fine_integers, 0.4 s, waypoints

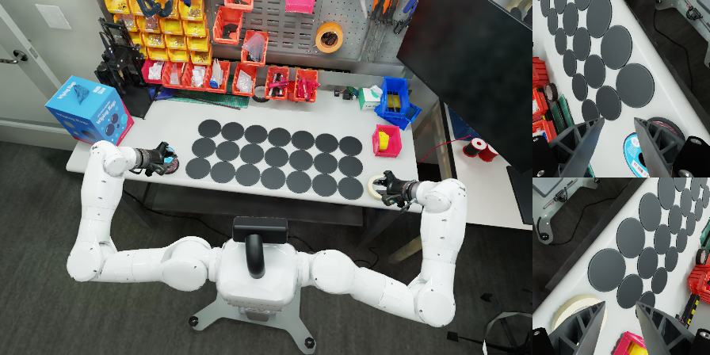R 359 -433 160, 47 40 -79, 61 50 62, 32. L 432 371 156, 47 -40 -78, -60 51 -62, 31. Camera -194 -13 1202, 48 1 -88, 5 -100 2
35931,-43316,15985,11649,24746,8561,3169,43221,37052,15571,-11515,24826,-8660,3148

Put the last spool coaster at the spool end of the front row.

35935,-43305,15984,11652,24745,8575,3195,43171,37257,15958,-11500,24809,-8586,3207
